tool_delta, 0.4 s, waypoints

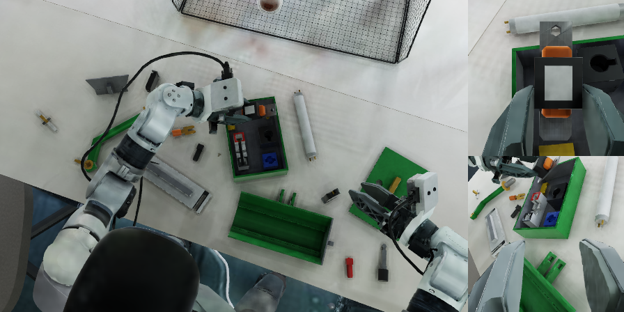R 211 740 151, -67 35 66, 71 57 41, 37. L 18 811 325, 81 57 11, 7 9 -99, 28. Camera 889, -1 96 28, 100 1 0

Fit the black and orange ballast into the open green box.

R503501498499501500499 L484495513502500486487
